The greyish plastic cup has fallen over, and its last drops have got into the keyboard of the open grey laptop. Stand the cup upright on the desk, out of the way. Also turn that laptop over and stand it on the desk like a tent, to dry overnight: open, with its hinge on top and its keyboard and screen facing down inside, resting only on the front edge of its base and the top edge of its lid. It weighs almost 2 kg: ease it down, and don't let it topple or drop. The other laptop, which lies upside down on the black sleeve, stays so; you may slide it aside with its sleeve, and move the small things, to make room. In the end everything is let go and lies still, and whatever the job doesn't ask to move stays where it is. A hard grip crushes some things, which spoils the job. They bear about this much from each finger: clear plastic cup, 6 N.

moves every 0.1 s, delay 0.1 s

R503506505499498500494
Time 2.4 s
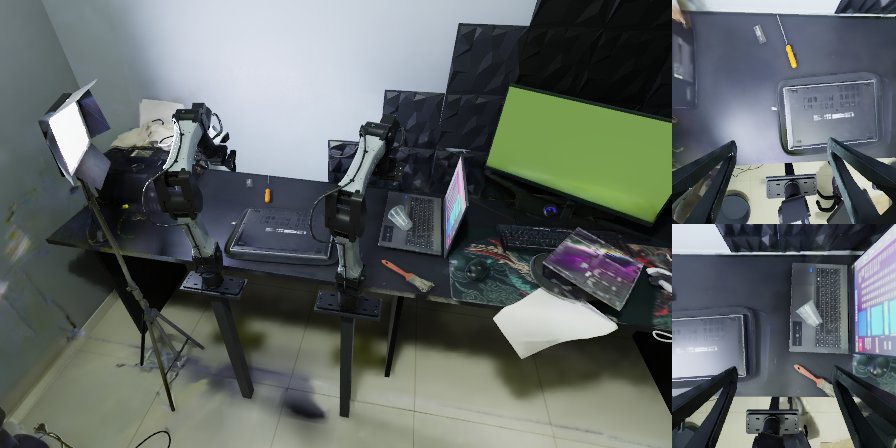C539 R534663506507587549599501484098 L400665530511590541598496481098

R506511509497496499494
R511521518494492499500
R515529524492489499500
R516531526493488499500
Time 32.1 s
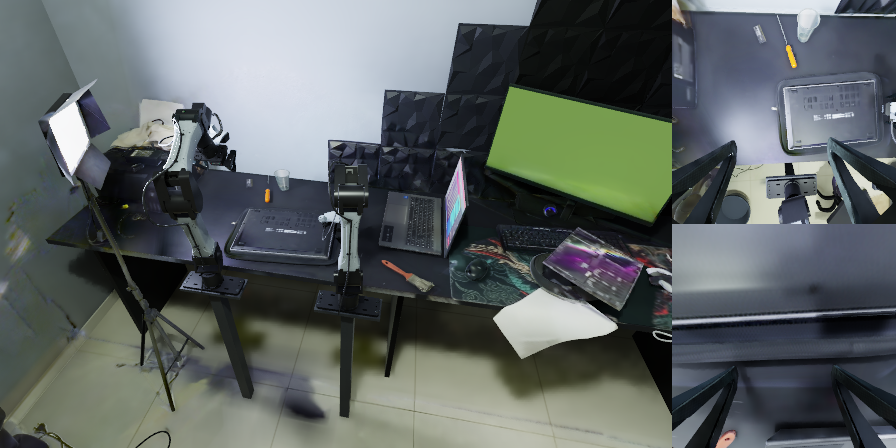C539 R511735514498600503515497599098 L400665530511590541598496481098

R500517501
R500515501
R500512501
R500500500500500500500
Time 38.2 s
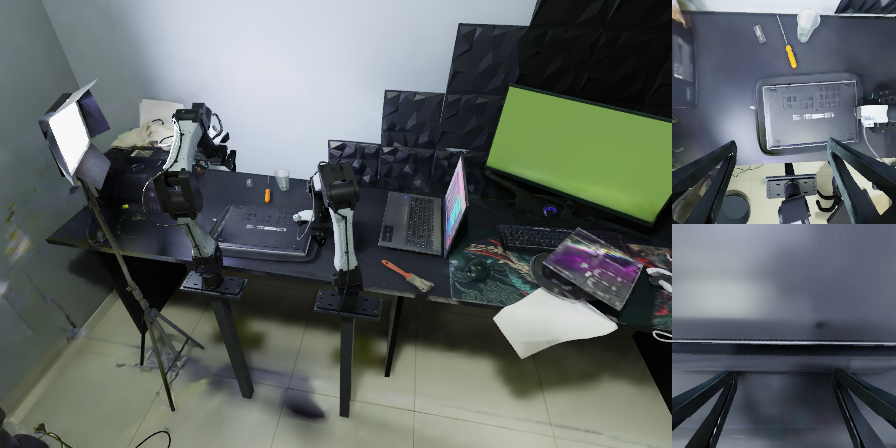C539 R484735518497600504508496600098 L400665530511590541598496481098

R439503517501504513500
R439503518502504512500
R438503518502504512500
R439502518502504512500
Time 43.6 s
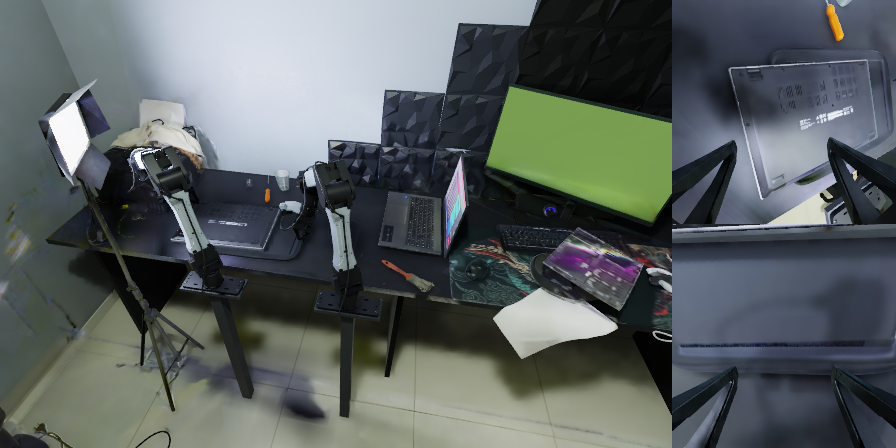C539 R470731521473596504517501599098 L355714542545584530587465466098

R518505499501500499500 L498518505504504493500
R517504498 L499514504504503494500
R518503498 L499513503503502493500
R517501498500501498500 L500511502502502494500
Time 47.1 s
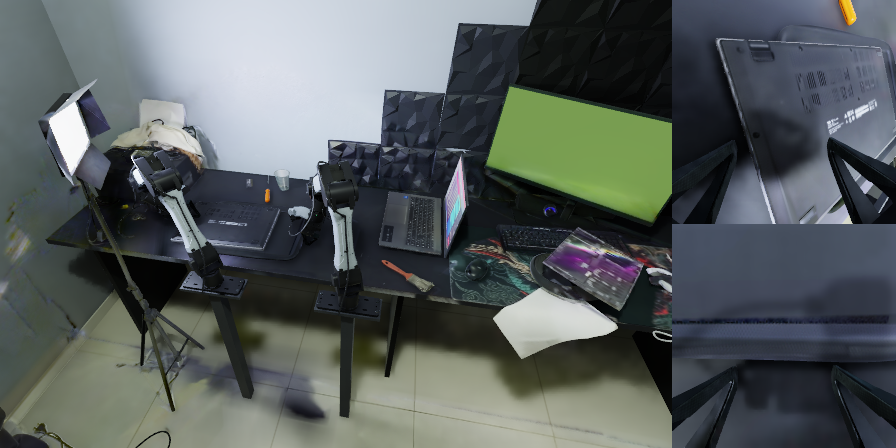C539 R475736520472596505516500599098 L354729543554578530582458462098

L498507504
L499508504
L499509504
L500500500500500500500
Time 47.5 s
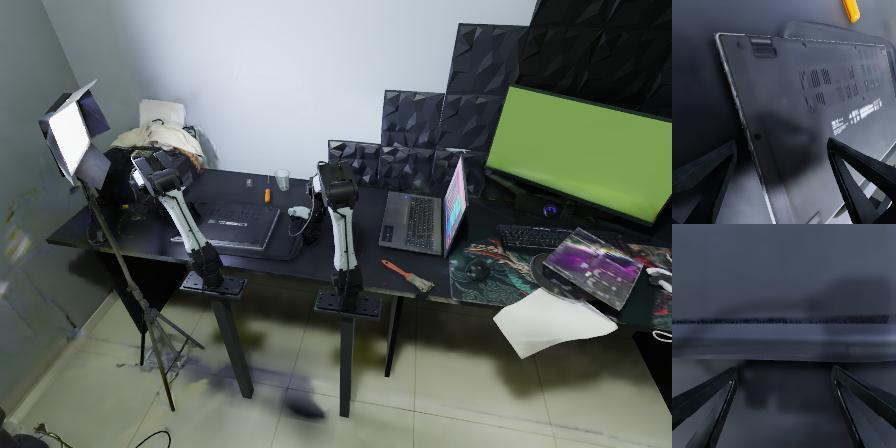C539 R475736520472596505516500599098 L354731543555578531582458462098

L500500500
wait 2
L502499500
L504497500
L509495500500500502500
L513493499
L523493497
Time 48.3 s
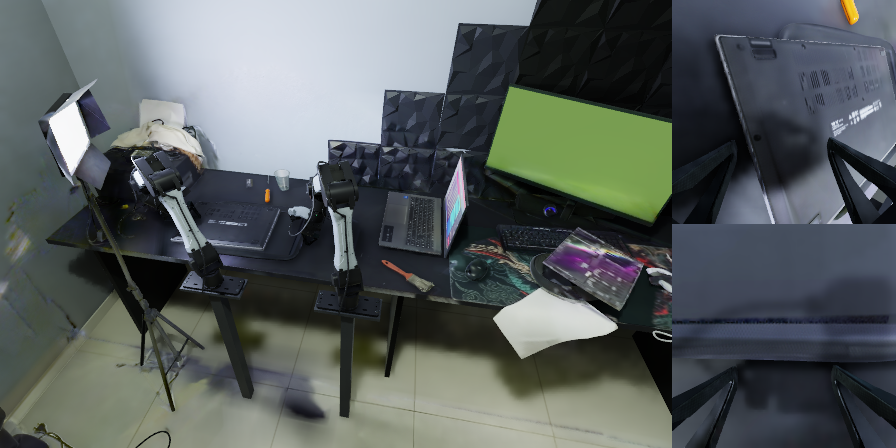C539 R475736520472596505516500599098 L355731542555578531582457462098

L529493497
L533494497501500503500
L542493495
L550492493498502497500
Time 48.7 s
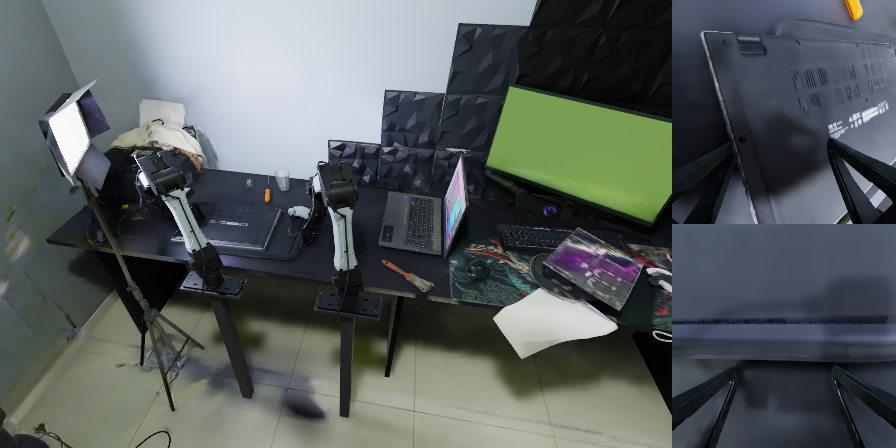C539 R475736520472596505516499599098 L359731542550580534585463462098

L551491492497502495500
L541491493497501495500
L536491493497501495500
L531491494498500495500
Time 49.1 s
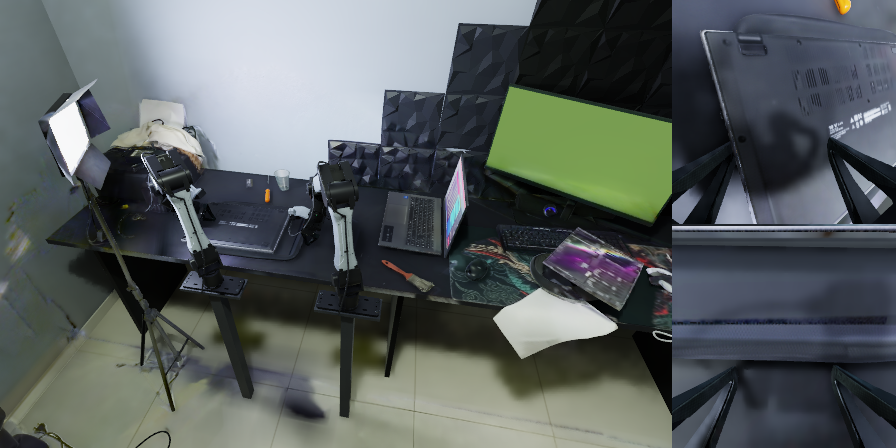C539 R475736520472596505516500599098 L369731540550581532585464461099

L531491494498500495500
L531491493498501495500
L530491493498502495500
L529492492498502495500
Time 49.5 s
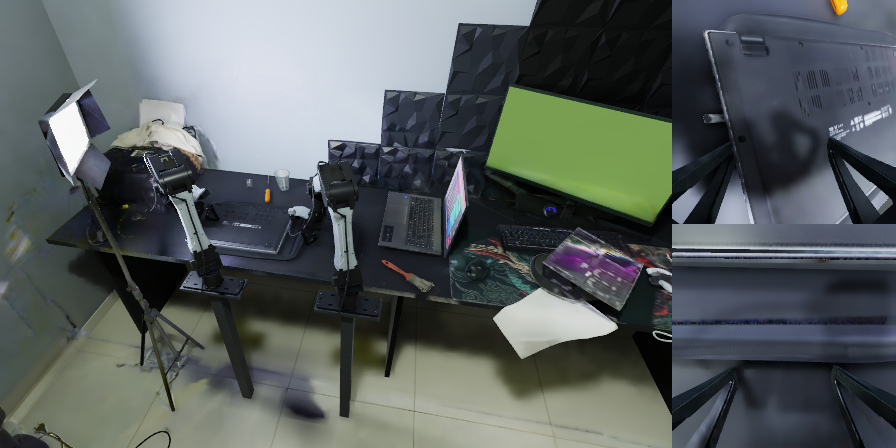C539 R475736520472596505516500599098 L373731540549581533585464462099

L529492492498502495500
L530492492498502494500
L531491491497502493500
L530491491497503493500
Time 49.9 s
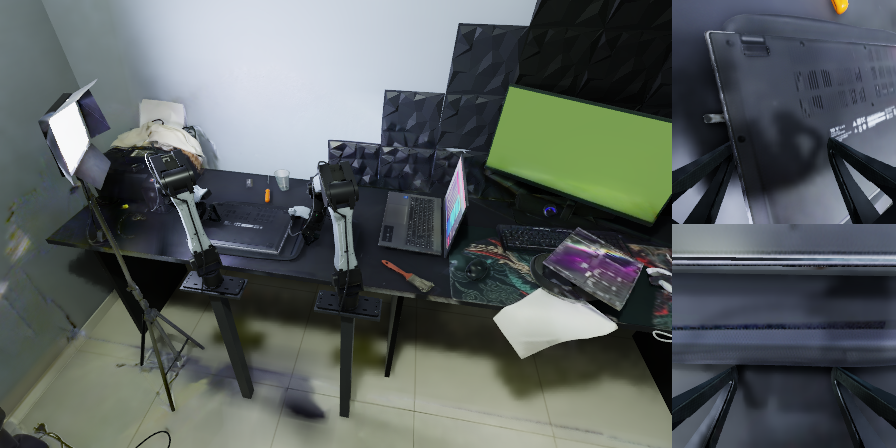C539 R476736520472596505517500599098 L374731540547581534586466463099

L529491491497503492500
L528491491497503492500
L528490491497503492500
L528490491497503492500
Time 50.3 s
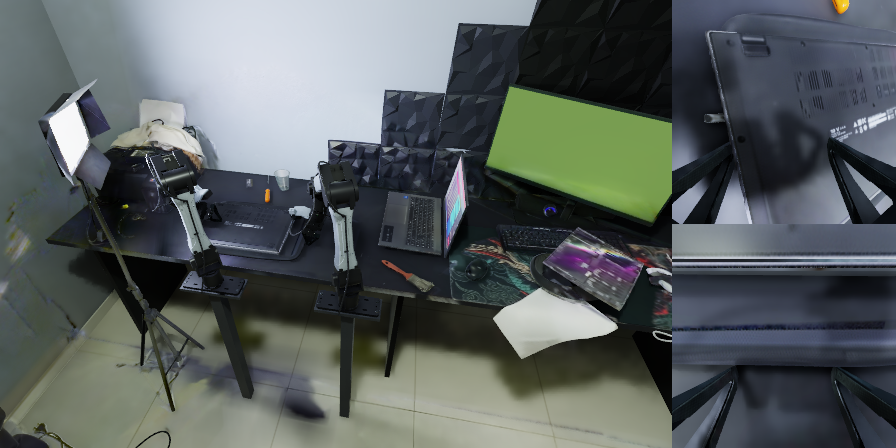C539 R476736520472596505517500599098 L375731540546582535587467463099

L528490491497503492500
L528490491498504492500
L527490491498504492500
L514489493498504492500
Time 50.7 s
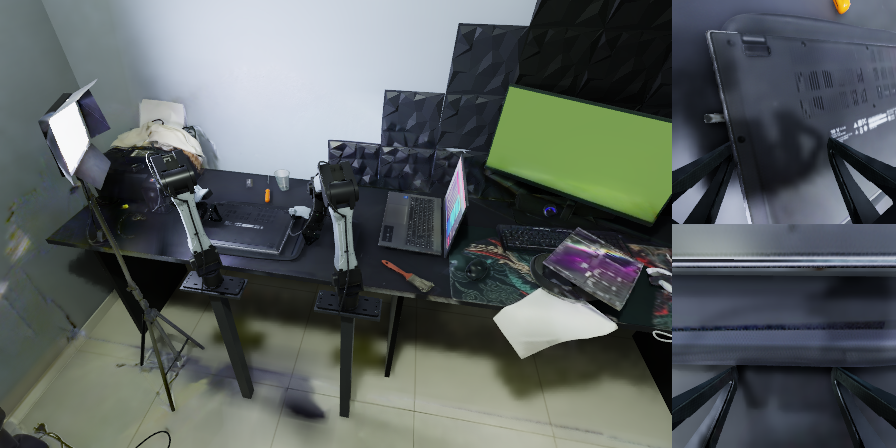C539 R476736520472596505517500599098 L375731540546582535587467464099

L501488495498504492500
L497487495498504492500
L495487497498503492500
L500489497500502495500
L505491500
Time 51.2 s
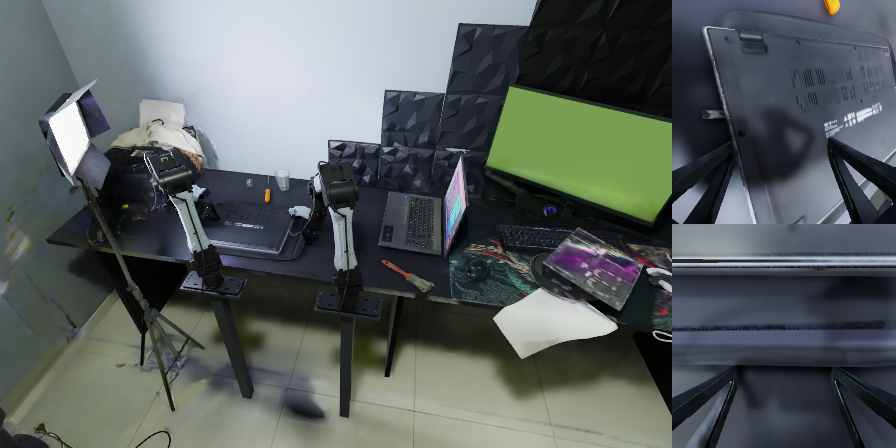C539 R476736520472596505517500599098 L374730539553580530583459463099

L514492499
L522492497
L528492495
L534490494
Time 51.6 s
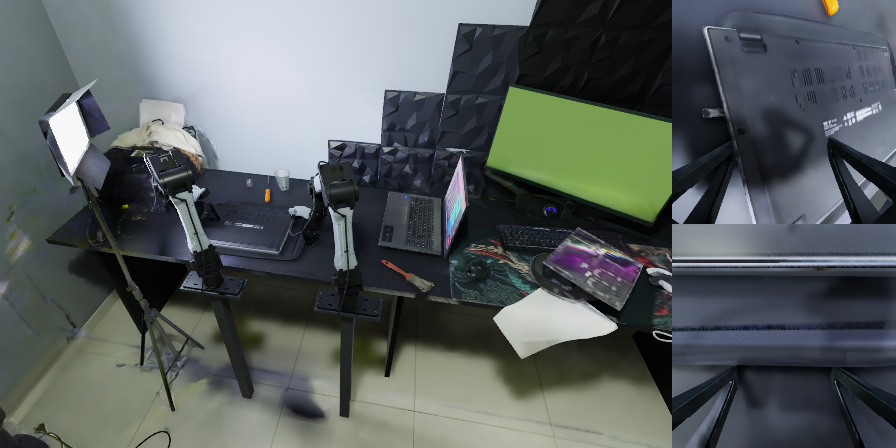C539 R476736520472596505517500599098 L374730538550580533585462463099

L537489494499501496500
L535489493499501495500
L531490494499501495500
L527491495499501495500
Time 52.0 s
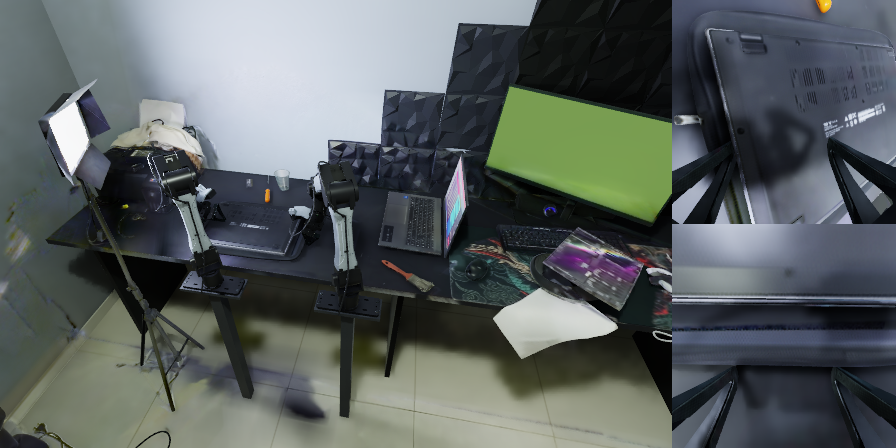C539 R476736520472596505517500599098 L381729537549581532585463462099

L525491495499501495500
L525491495500501495500
L525491494500502495500
L525491494499502495500
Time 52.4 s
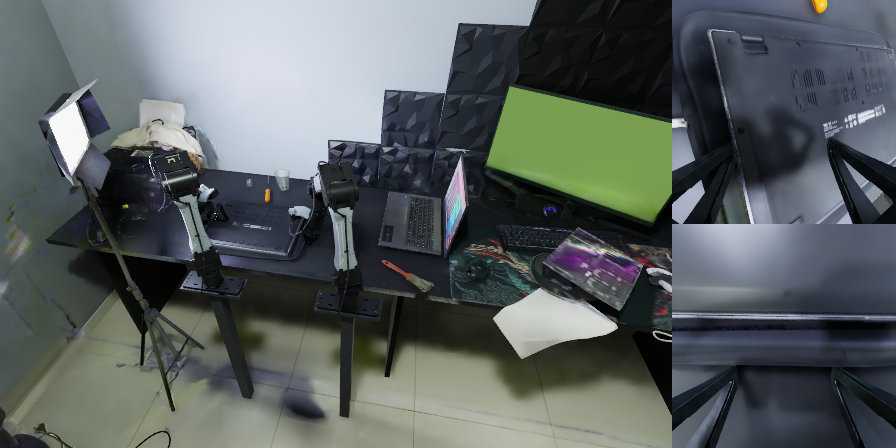C539 R476736520472596505517500599098 L383729537549581533585464463099

L523491494499502495500
L521491495499502495500
L519491495499502495500
L518491495499502495500
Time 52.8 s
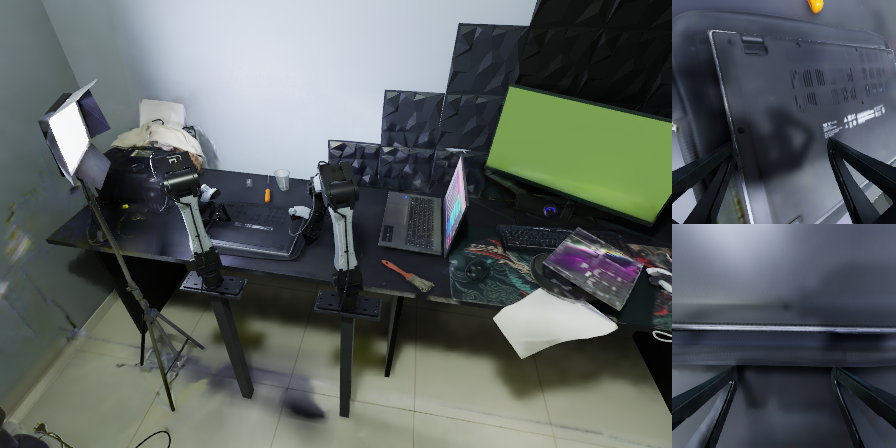C539 R476736520472596505517500599098 L385729537549581532585463463099

L517491495500502495500
L517491495500502495500
L516492495500502495500
L514492496500501495500
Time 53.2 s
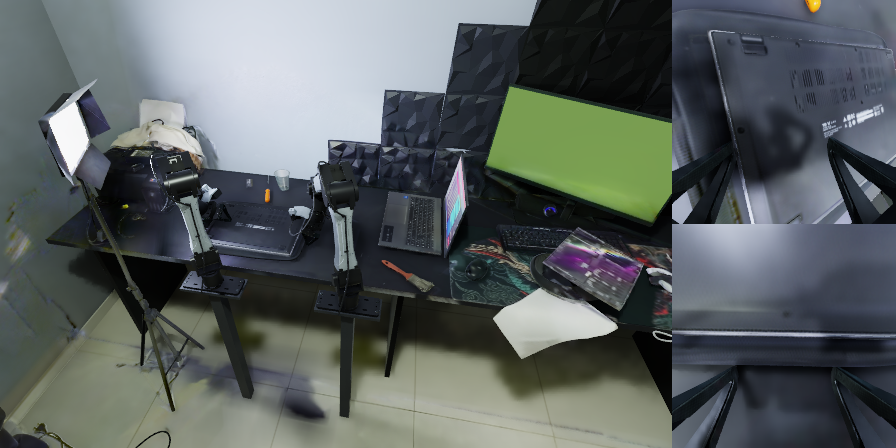C539 R476736520472596505517500599098 L386729537549581532585463462099

L513492496500501495500
L512493497500501496500
L510493498500501496500
L508494498500501496500
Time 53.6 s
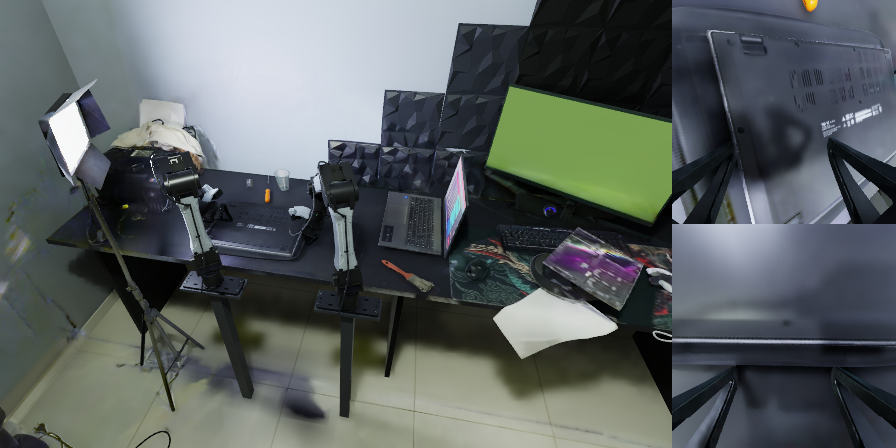C539 R476736520472596505517500599098 L387729536550581531585462462099

L507494499501501496500
L506494499501501497500
L506494499501501497500
L505495500
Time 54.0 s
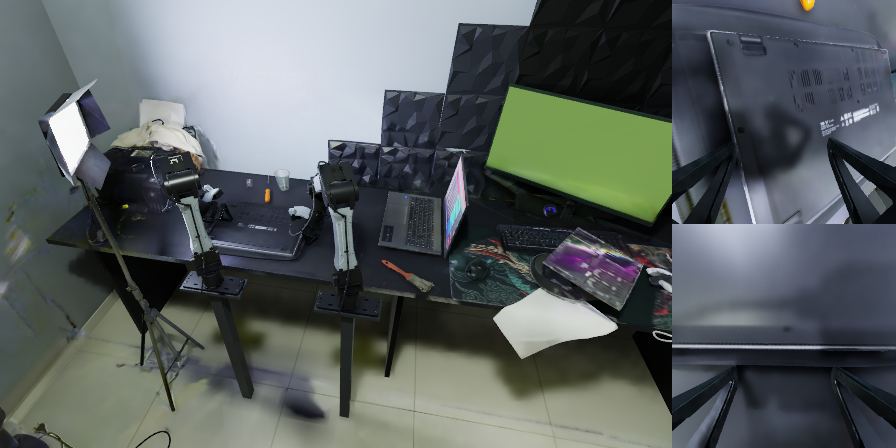C539 R476736520472596505517500599098 L388728536551580530584460463099

L503496502
L501497503
L499498503
L499498503
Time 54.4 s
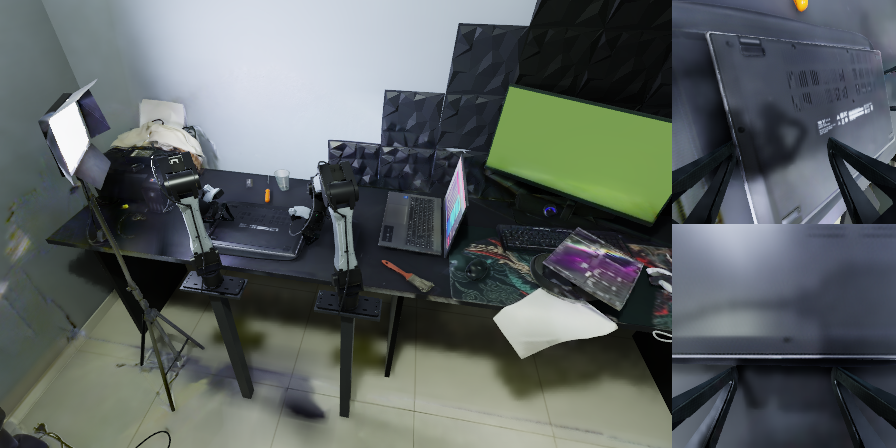C539 R476736520472596505517500599098 L389728535553579530583458463099

L498499503
L498499503
L498500503
L498500503
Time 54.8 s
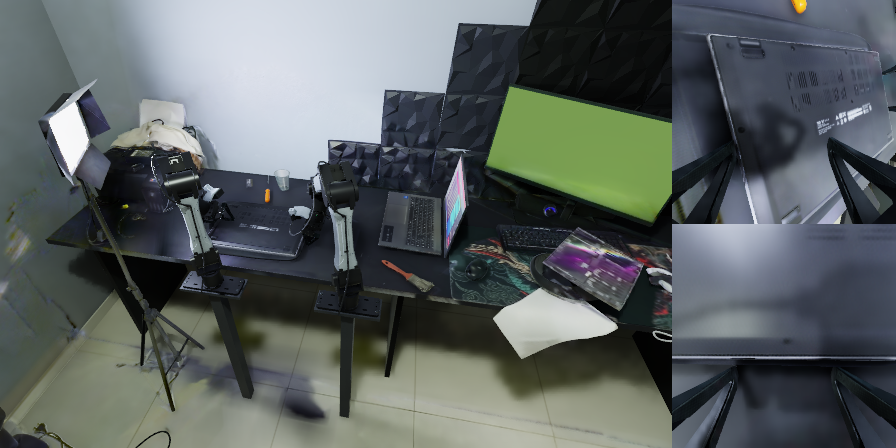C539 R476736520472596505517500599098 L389727535554579530583458462099

R498501500 L492490504
R495502501 L487480505501499502500
R491502502 L482467506502498505500
R487503502500499500500 L477459505501496508500
R483503503 L471461502499494514500
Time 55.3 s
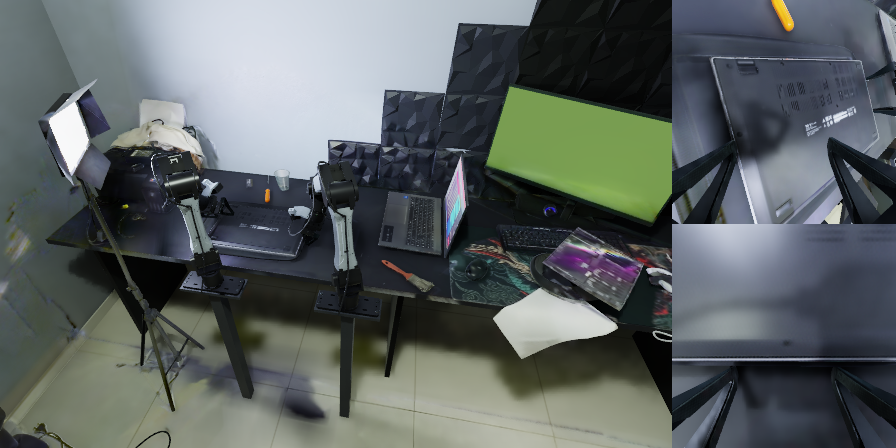C539 R476736520473596505518500598098 L390717537556576533581458459099

R483503503 L472478499497493513500
R477503505500496502500 L473482496495492515500
R471503506500495503500 L473481494493490517500
R465503507500495504500 L472471496494488520500
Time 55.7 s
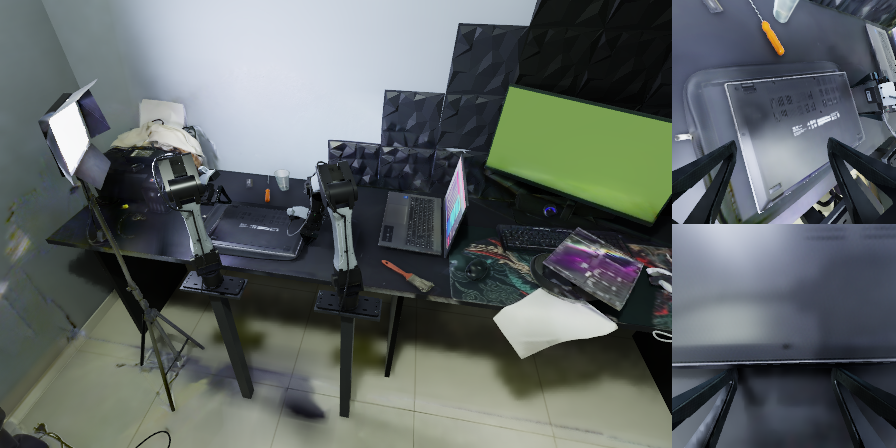C539 R475735520477597505519499598098 L390705537554576536582461459099

R466503506500495506500 L471479499495489519500
R465504506500495506500 L477480497494489519500
R464504505500495507500 L480481495493488519500
R461504505500495507500 L483473495494487520500
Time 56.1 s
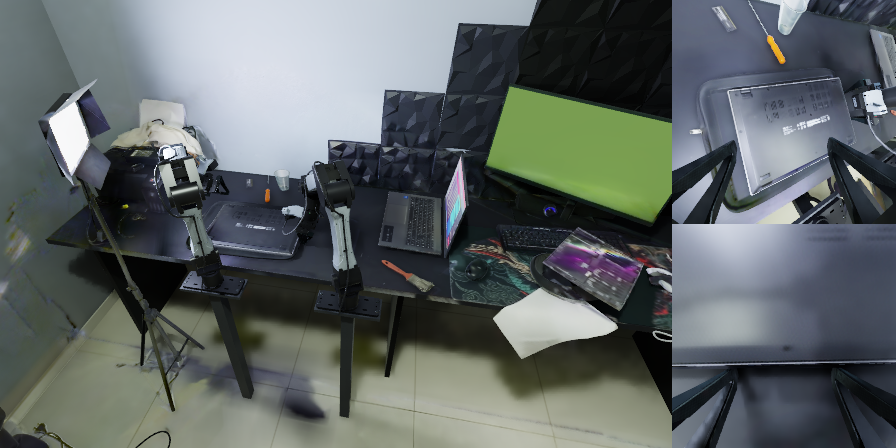C539 R471735522479598505518499598098 L391694535547580537587467463099

R464504504500496507500 L479479498496488519500
R462505505500496507500 L480479498496487519500
R461505505499496507500 L483480497495486519500
R459505506499497507500 L487474497495486520500
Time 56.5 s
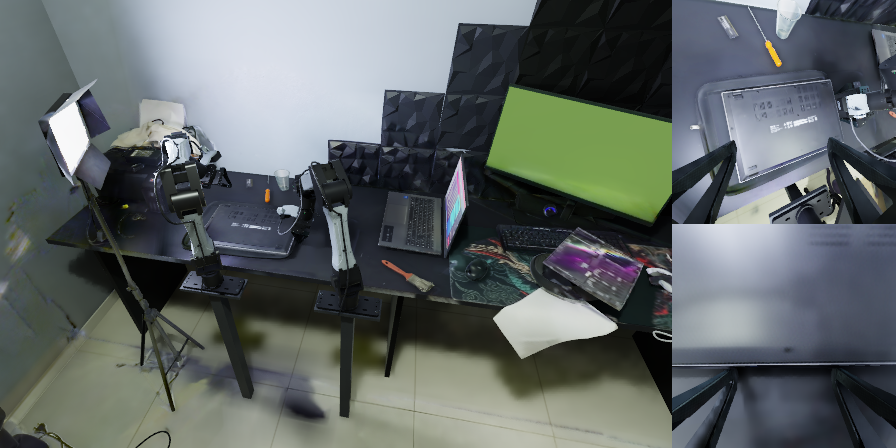C539 R466735523479598505516498599098 L394685533541583539589472464099

R463505505499498508500 L482479500497487519500
R463506505500499508500 L482479499498485519500
R462506506500500508500 L484480499497484519500
R458506507500500508500 L490473499498484520500
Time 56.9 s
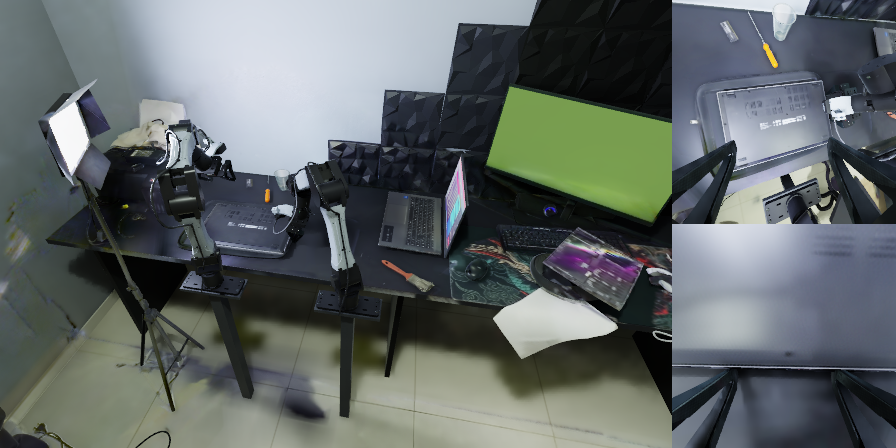C539 R461735523479598504514499599098 L400675530534586537592478467099

R461506507500500508500 L483478503500485518500
R456506508500500508500 L481481503500484518500
R452506509500499508500 L482483503500483518500
R447506511501499508500 L480487507501485517500
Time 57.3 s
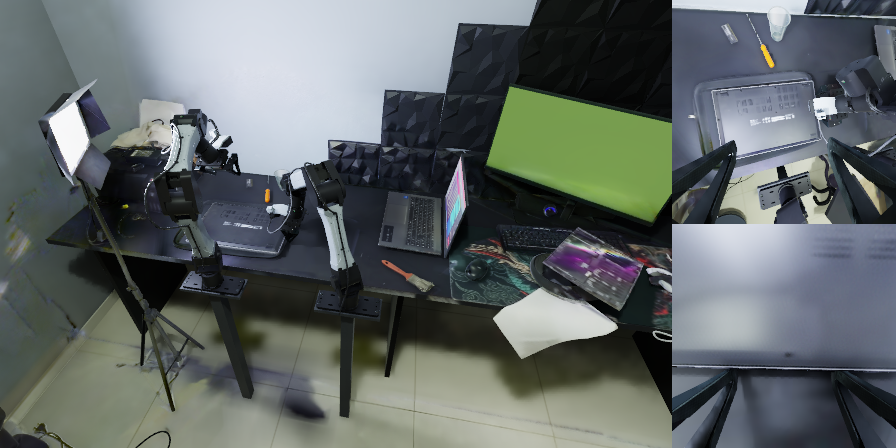C539 R456734524480598503517500599098 L406667527528588538594483469099

R443507510501497508500 L475493511501486515500
R444508508502496508500 L469501514501486514500
R448508508502497508500 L468502516502487514500
R454508507501497508500 L469501518503488513500
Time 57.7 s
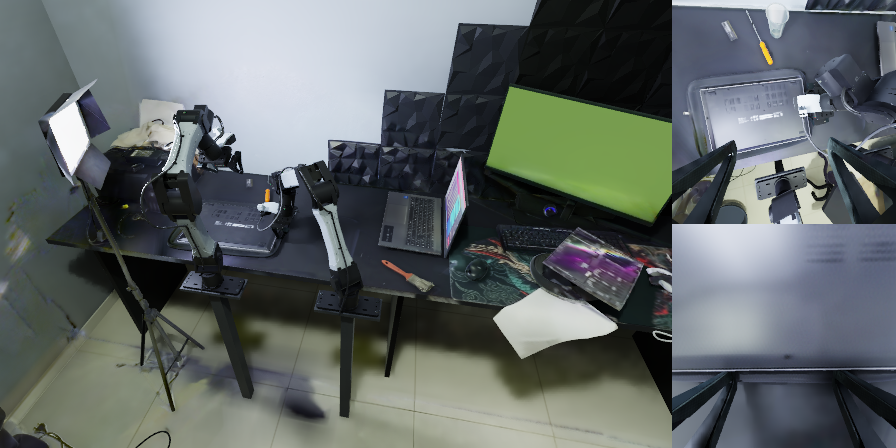C539 R446734526479598503516500599098 L408665525526589537594485471099

R463508506501498508500 L470500518503488513500
R466508506501498507500 L472500518504490512500
R468508505501498507500 L476500515504492511500
R466508506501498507500 L480500510503494510500
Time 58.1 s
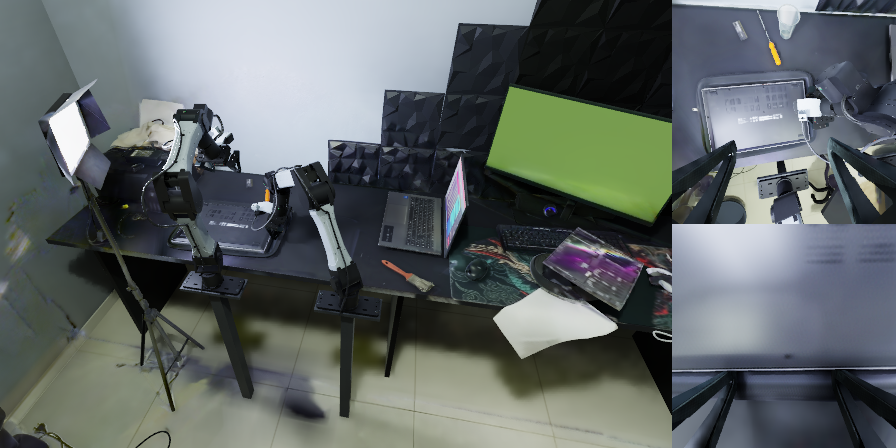C539 R442734527478598503515501599098 L404665528520590539597489476099

R465507506502498507500 L485500505501496508500
R467507506502498507500 L489500503500497506500
R467507506502498507500 L493501501500498504500
R467507506502498507500 L496501499
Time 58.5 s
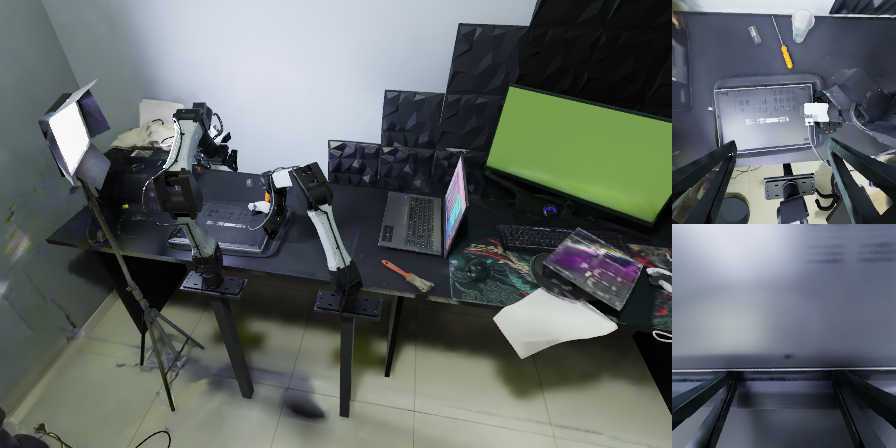C539 R439734527478598503515501599098 L400665530513590541598496480099

R470507506502498507500
R472507505502498507500 L500501498
R475507505502498507500 L501501498
R475507505502498507500 L501501498
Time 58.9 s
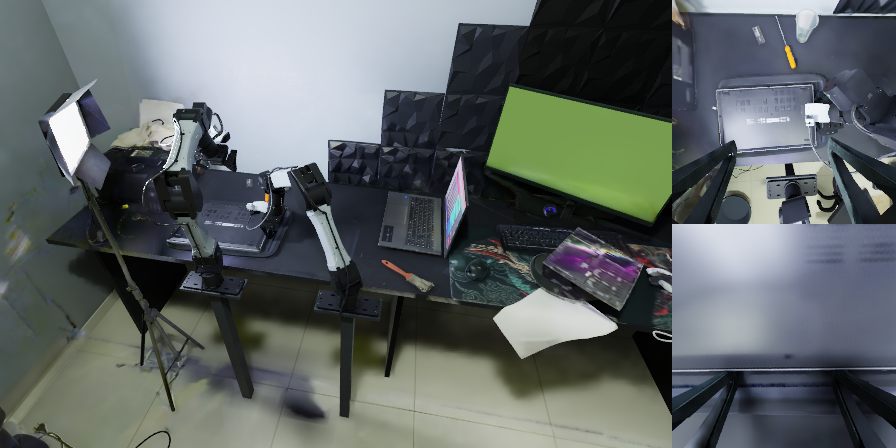C539 R438734527478598503515501599098 L400665530512590541598496480099

R475507505502498507500 L501501498
R475507505502498507500 L501501498
R475507505502498507500 L501501498
R475507505502498507500
R475507505502498507500
R475507505502498507500
R475507505502498507500
R475507505502498507500
R475507505502498507500
R475507505502498507500
R478505504502498507500 L494505502
R480504504502498507500 L488509504500501499500
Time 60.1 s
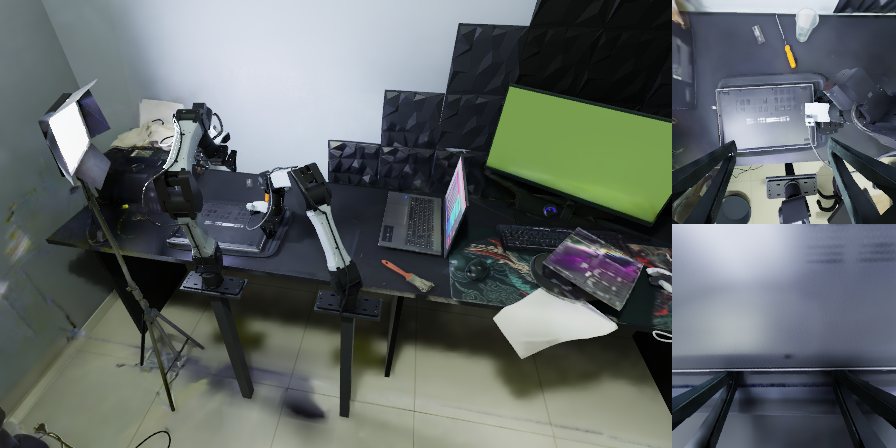C539 R438734527478598503515501599098 L400665530511591541598496480099

R484501503502498507500 L478516508500502497500
R489497502502498507500 L474520512501505495500
R492495501502498507500 L476520514502507494500
R497492501502499506500 L477523516502509494500
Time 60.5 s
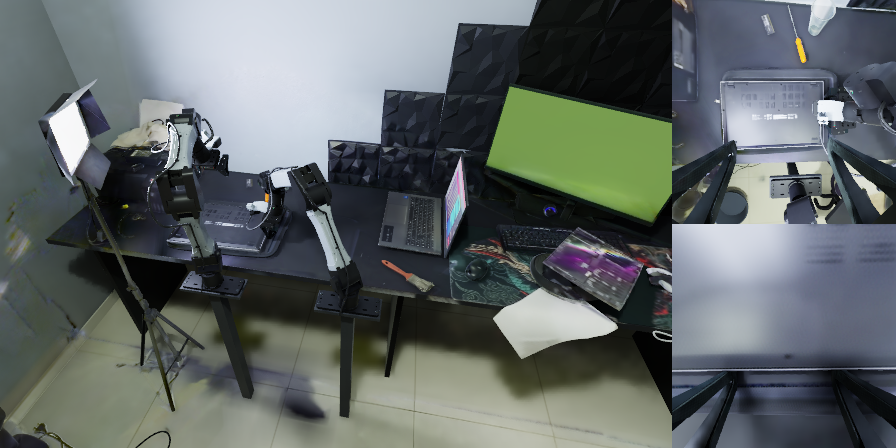C539 R438734527477597503515500599098 L389672530512591539599494484099

R502490500501499505500 L478525518502510493500
R507487499501499505500 L475527519502510492500
R507487500501499504500 L485519516503509494500
R510485501502499503500 L486519516503510494500
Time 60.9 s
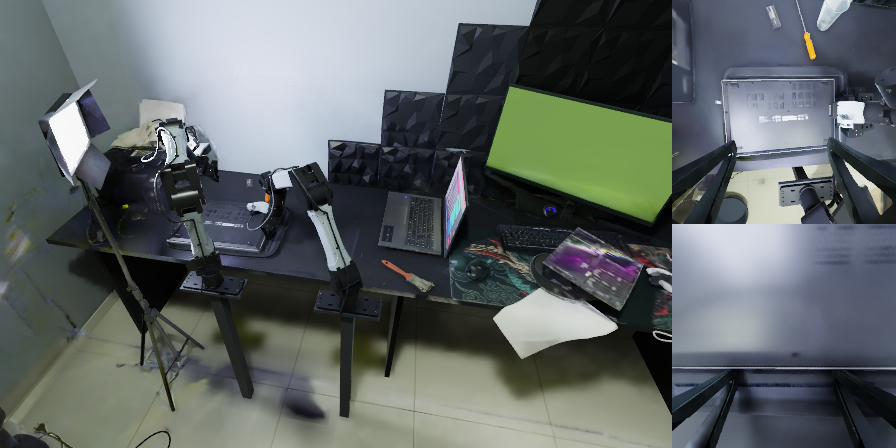C539 R438734525474597501514502599098 L379680533518591538598488482099

R514484504503500502500 L484521515503510493500
R518484503 L477527516502509491500
R515486504 L483523513502507493500
R515487503 L486523513502508492500
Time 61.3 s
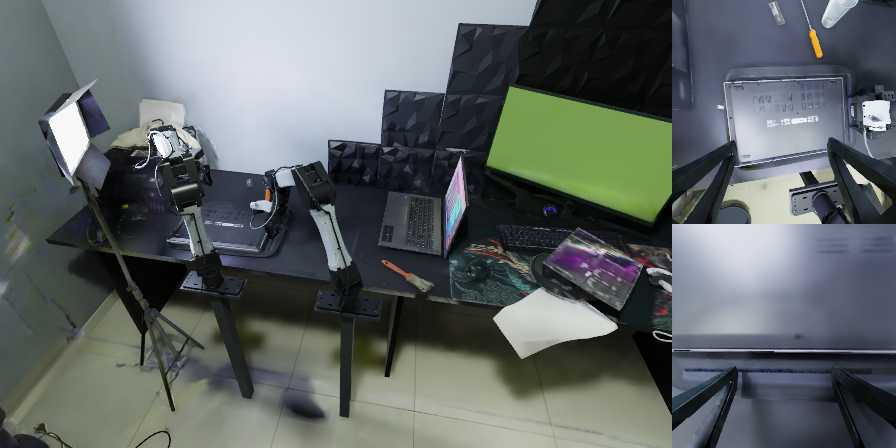C539 R441731525473596502514501599098 L371688536524590536596483478099

R517489501 L485523513503509491500
R520490500 L478528514502508490500
R515489503 L484522512502507492500
R515491503 L486519514504508492500
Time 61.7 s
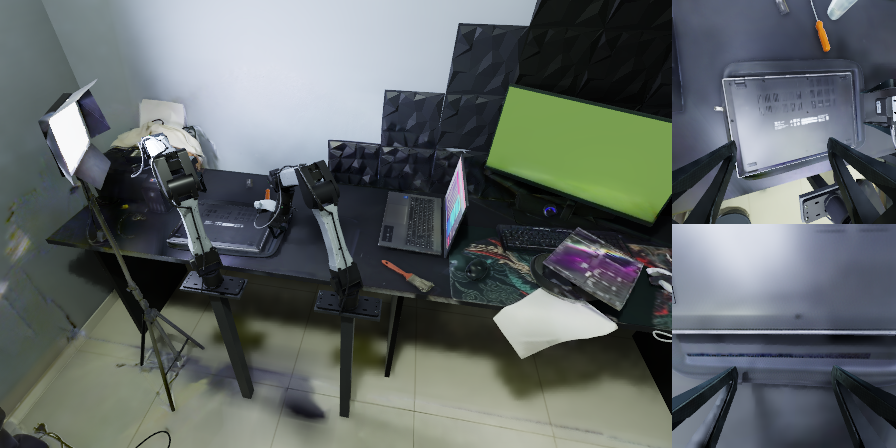C539 R446730524473596502514502599098 L364697538532589533594476475099

R516493502 L485518515505509491500
R519496500 L479525516504508488500
R515494503 L486521512503507490500
R512497504503501501500 L490523510503507490500
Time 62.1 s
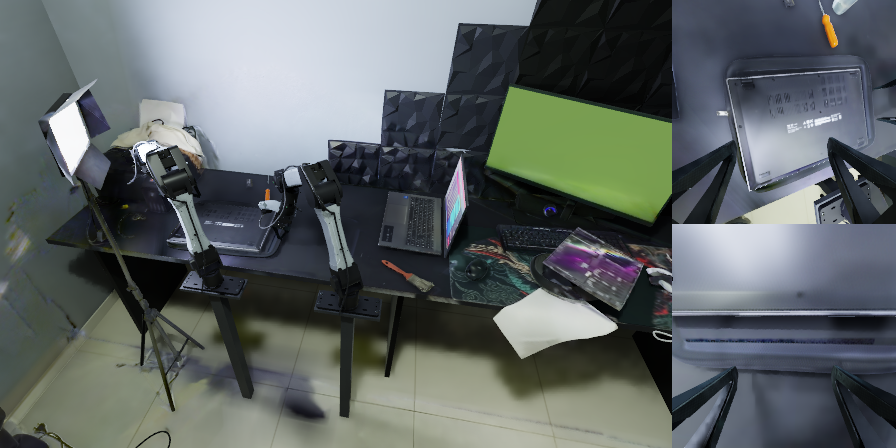C539 R450731523473596501514503599098 L357706541539586532591470470099

R510500505503501501500 L491522510504508490500
R512504504 L487528512504507488500
R511501505 L491524508502505489500
R508501506503501501500 L497523506502504491500
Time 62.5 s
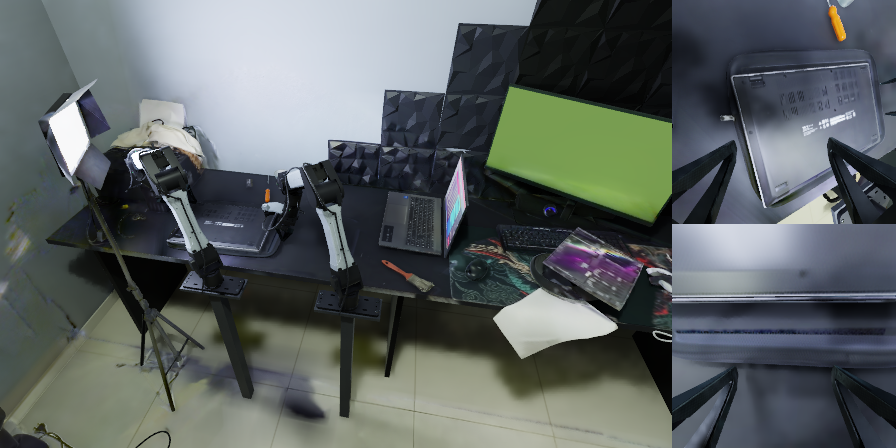C539 R452733522473596501514503599098 L353713543545584531587465466099

R505500506503500501500 L501518506503504493500
R504502506503500501500 L501518508504503494500
R505502505503500501500 L500521506503502494500
R505503505 L501520505502502494500
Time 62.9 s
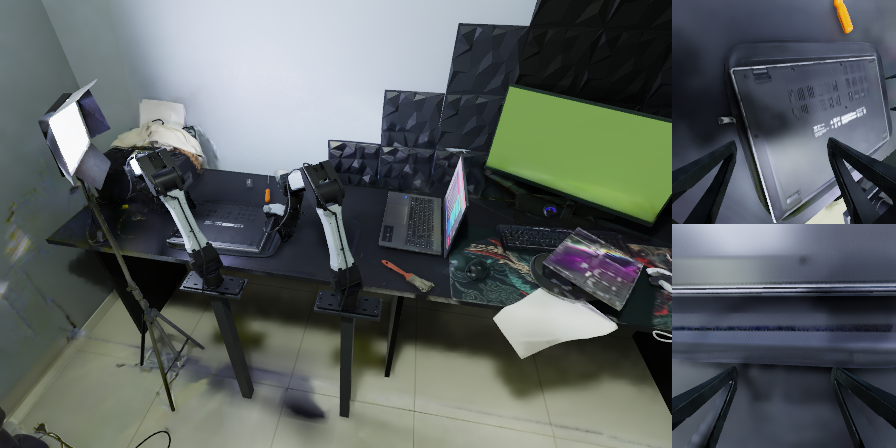C539 R453735523473596502514502599098 L351720544548582530585464463099

R505503505 L503516503501501493500
R505503504 L505515502501501493500
R505504504 L507514501501501493500
R505505504 L507514501501501493500
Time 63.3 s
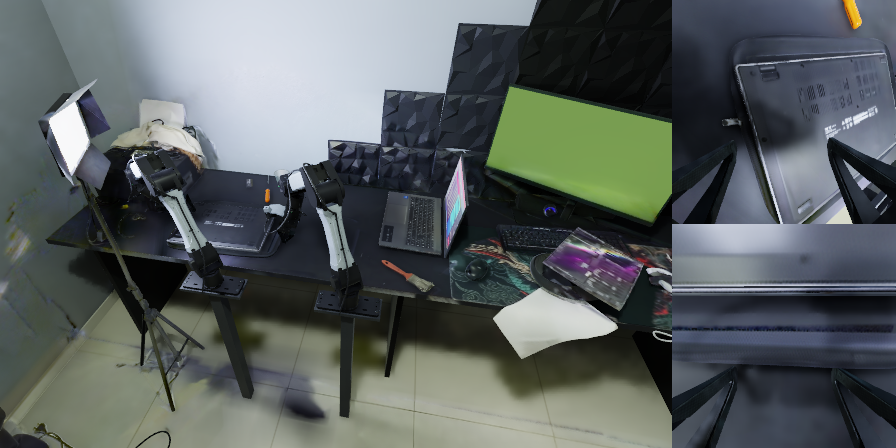C539 R453735523472596503514501599098 L349724545548582530585464462099

R505506504 L508515500500500493500
R505507504 L508515500500500493500
R505507504 L508513500500500493500
R505507504 L508509501500500493500
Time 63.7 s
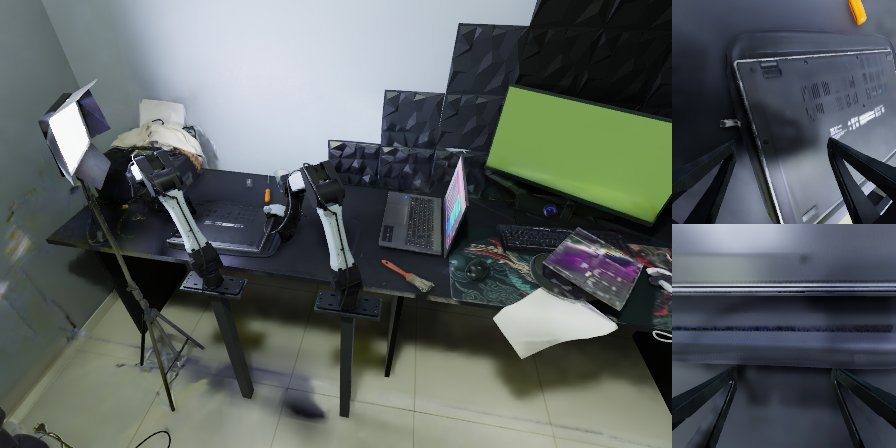C539 R453735523472596503514501599098 L350726545548582530585464461099

R505507504 L508507500500500493500
R505507504 L508507500500500493500
R505507504 L509506499500500493500
R505507504 L509506499500500493500
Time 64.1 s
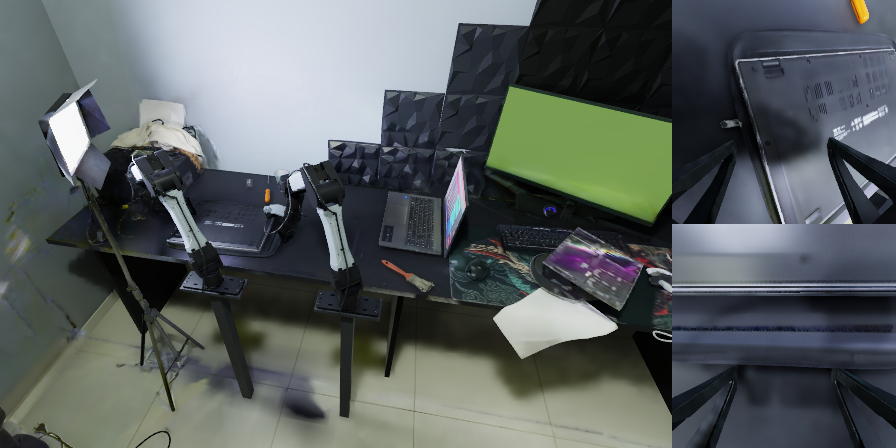C539 R453735523472596503514501599098 L350727545549582531585464461099

R505507504 L508505499499500494500
R505507504 L505503499499500495500
R505507504 L503500499500500497500
R505507504 L502498499
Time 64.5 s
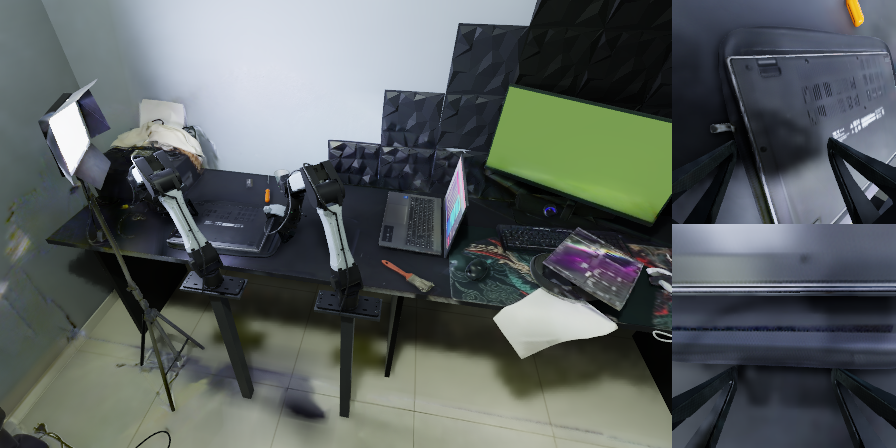C539 R453735523472596503514501599098 L351729545553579531583460461099

R505507504 L501497499
R505507504 L500498499
R505507504 L500498499
R505507504
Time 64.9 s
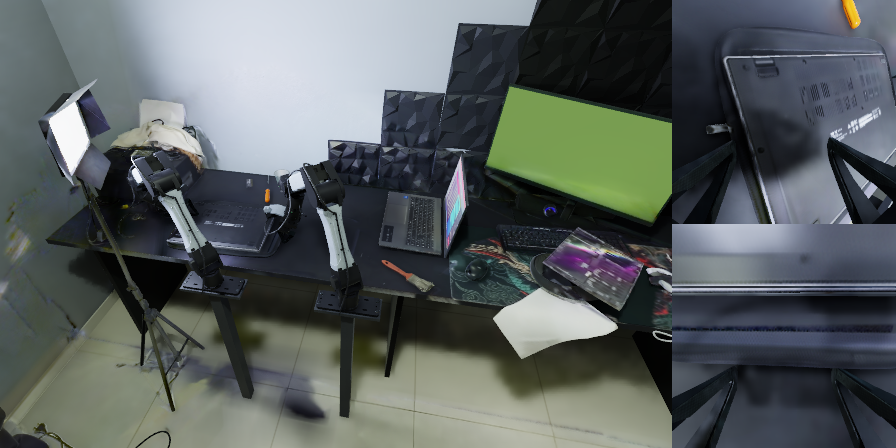C539 R453735523472596503514501599098 L352729545554579531583459461099

R505507504
R505507504
R505507504
R505507504
R505507504
R505507504
R505507504
R505507504
R505507504
R503509504 L502498500
R500512503 L505497499
R493513504 L507497499
R487513506 L508496500
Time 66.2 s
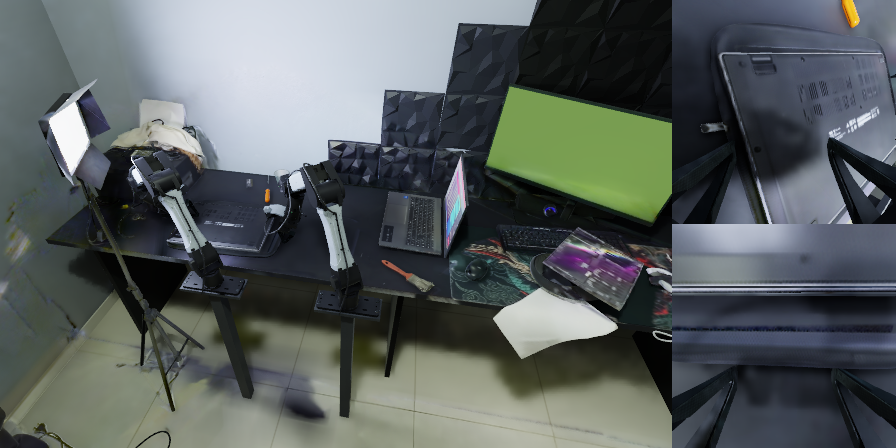C539 R453735523472596503514501599098 L353729544554578530582458462099

R479513509 L506496503
R471513510 L504497504
R471513510 L502498505
R468514509501498503500 L502499505
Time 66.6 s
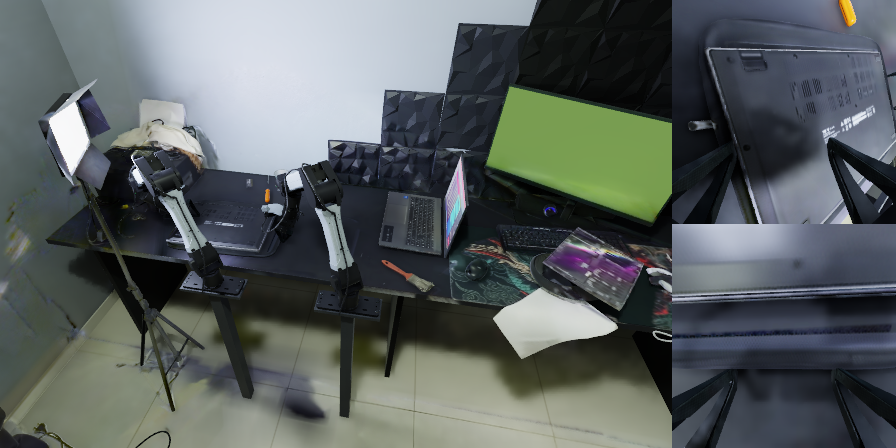C539 R451735524475597504517501599098 L354729543554579530582458462099

R469516508501498504500 L503498505
R472517508501500503500 L503498505
R481517507 L503498505
R489517506 L503498504
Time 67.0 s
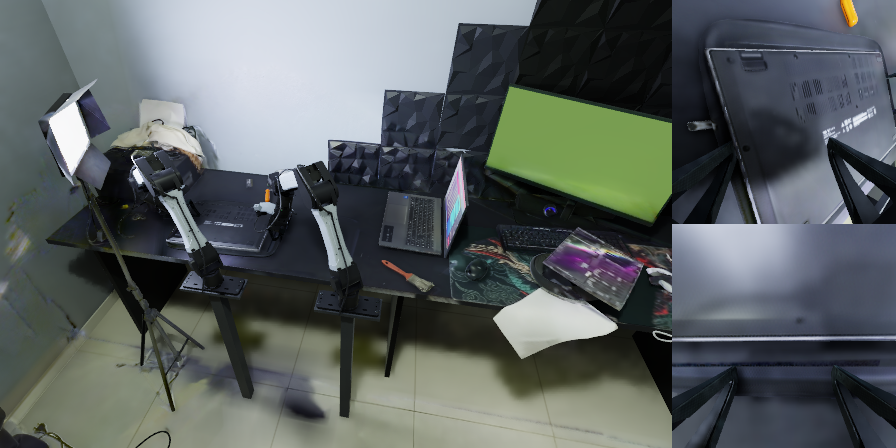C539 R442734525471596504514500599098 L354729543553579531583459463099

R492517506 L503498503
R492517506 L502499502
R490517506 L502499502
R492517505 L502499501
